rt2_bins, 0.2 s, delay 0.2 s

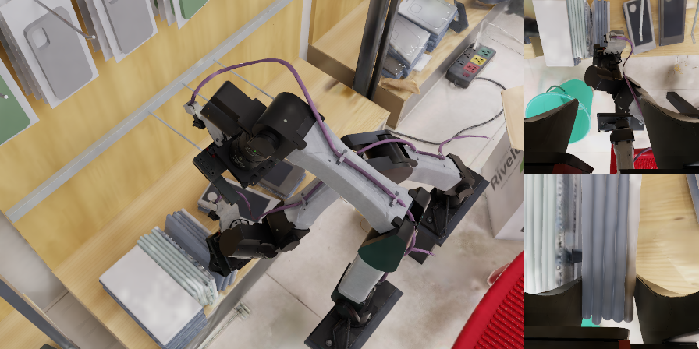R 323 275 78, 70 25 -67, 2 -94 -33, 57. L 271 235 439, 46 1 -89, 0 -100 -1, 87. Camera -104 596 1274, 36 -40 -84, -75 -67 0

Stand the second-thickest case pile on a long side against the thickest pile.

0 128 128 127 129 129 128 199 128 128 128 128 128 128 0
